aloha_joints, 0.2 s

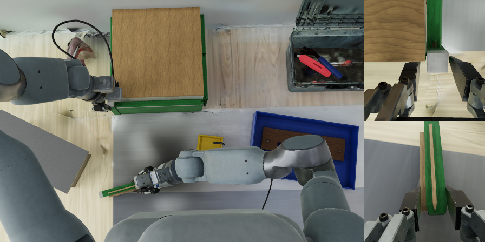R joints -30 77 -77 70 20 -8 -15, 142 199 23, -18 67 -72, 97 25 0, 28. L joints 146 61 -45 -84 -62 3 18, 418 262 140, 0 -15 -99, -100 0 0, 35. Camera 133 31 1330, 18 -1 -98, -3 -100 0
[2.557, 1.063, -0.792, -1.458, -1.083, 0.044, 0.321, 0.35, -0.523, 1.349, -1.347, 1.220, 0.357, -0.132, -0.264, 0.28]

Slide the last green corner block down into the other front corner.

[2.491, 1.039, -0.774, -1.519, -1.067, 0.046, 0.323, 0.35, -0.501, 1.306, -1.341, 1.285, 0.377, -0.141, -0.283, 0.00]
